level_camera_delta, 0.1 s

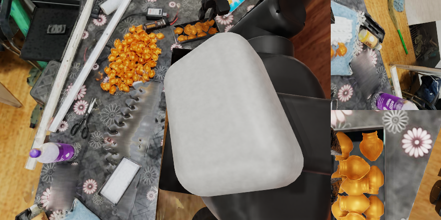R 213 837 681, 0 100 0, -97 0 -24, 33. L -270 648 -364, -70 57 43, 52 -1 85, 92. Camera 900, 0 97 23, 100 0 0

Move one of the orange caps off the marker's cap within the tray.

R499505500500500500499
